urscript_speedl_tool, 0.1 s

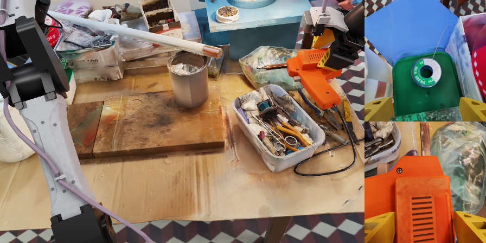R 269 427 532, -47 86 19, 7 -18 98, 53. L -476 393 614, -66 75 7, 11 1 99, 61. Camera 573, -9 76 64, 99 12 0

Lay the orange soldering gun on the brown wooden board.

speedl(in_tool([-0.008, -0.001, 0.012, 0.07, 0.01, 0.00]), a=5) # right
rq_move(146) # right
speedl(in_tool([0.000, 0.000, 0.000, 0.00, 0.00, 0.00]), a=5) # left
rq_move(90) # left
